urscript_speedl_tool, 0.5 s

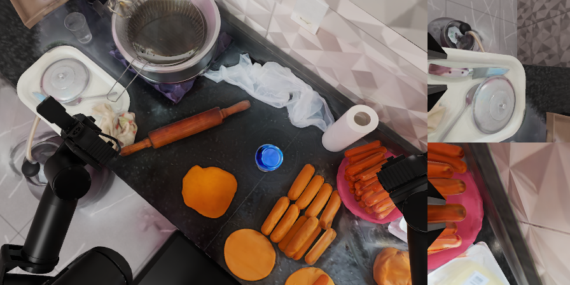R 486 897 150, 44 89 13, 42 -8 -91, 21. L -384 898 287, -55 70 45, 63 0 78, 31. Camera 1026, 0 97 26, 100 0 0

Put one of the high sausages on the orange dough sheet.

speedl(in_tool([-0.032, -0.017, -0.055, 0.09, 0.01, -0.08]), a=5) # right
rq_move(212) # right
speedl(in_tool([0.000, 0.000, 0.000, 0.00, 0.00, 0.00]), a=5) # left
rq_move(180) # left
